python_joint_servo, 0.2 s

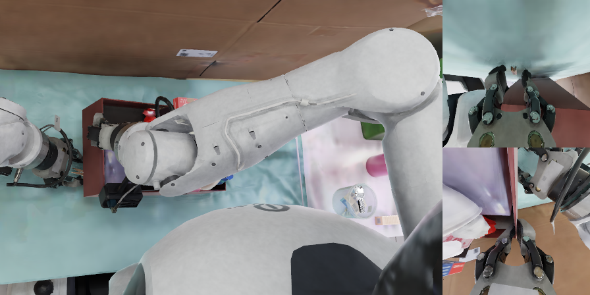R joints 6 -96 -38 -100 -74 -37 43, 299 109 165, 35 24 -91, 1 97 26, 3. L joints 39 -44 9 -82 -100 34 -7, 241 142 23, -16 -56 -81, 96 -28 0, 30. Camera 127 209 972, 15 -38 -91, -7 -92 37
right.servo_j([0.108, -1.675, -0.659, -1.748, -1.287, -0.638, 0.756])
right.gripper.move(0.003)
left.servo_j([0.680, -0.776, 0.151, -1.426, -1.747, 0.590, -0.122])
left.gripper.move(0.030)

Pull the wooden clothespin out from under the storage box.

right.gripper.move(0.000)
left.servo_j([0.686, -0.790, 0.150, -1.427, -1.753, 0.584, -0.109])
